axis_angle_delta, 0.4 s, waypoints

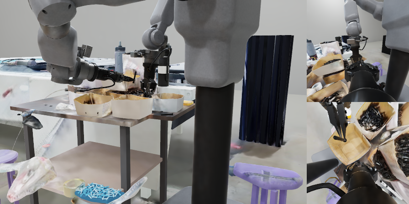R 343 -56 24, 3 10 -99, 93 -37 -1, 17. L 339 37 149, -25 -94 -22, -96 27 -7, 5. Camera -430 880 285, 60 -77 -20, -79 -62 0

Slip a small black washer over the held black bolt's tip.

right position: -0.1 0.3 -1.5; rotation: 0.55 -0.28 0.79 0.2; gripper: 1.7
left position: 0.0 0.0 0.0; rotation: 0.67 -0.65 -0.36 0.1; gripper: 0.0
